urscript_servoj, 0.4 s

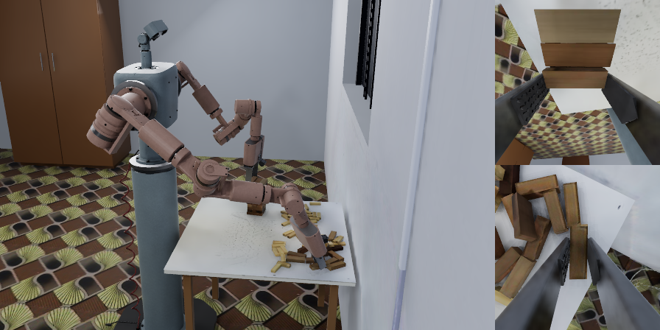R joints -35 75 43 -37 53 57 -17, 662 -277 39, 36 20 -91, 45 -89 -2, 21. L joints -126 -91 149 -102 -39 122 -61, 373 200 158, -8 3 -100, -24 -97 -1, 69. Camera 562 -1776 946, -10 93 -34, 99 10 0
servoj([-0.6152, 1.3145, 0.7481, -0.6420, 0.9265, 0.9880, -0.2926]) # right
rq_move(189) # right
servoj([-2.2063, -1.5891, 2.5943, -1.7885, -0.6885, 2.1373, -1.0612]) # left
rq_move(40) # left

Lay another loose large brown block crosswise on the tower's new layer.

servoj([-0.6058, 1.2949, 0.8288, -0.6315, 1.0295, 1.0703, -0.1953]) # right
rq_move(213) # right
servoj([-2.1854, -1.6113, 2.5688, -1.7856, -0.6456, 2.1556, -1.0291]) # left
rq_move(0) # left
